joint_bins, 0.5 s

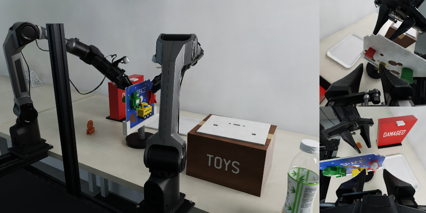R joints 17 108 -87 46 64 -84, 366 -37 222, 7 71 -71, 99 -11 -1, 50. L joints -16 91 -58 -59 40 74, 335 69 207, 35 -67 -65, -82 -56 13, 44. Camera -507 -614 491, 79 52 -31, 55 -84 0

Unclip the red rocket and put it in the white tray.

128 128 128 128 128 128 127 136 149 97 139 160 151 115
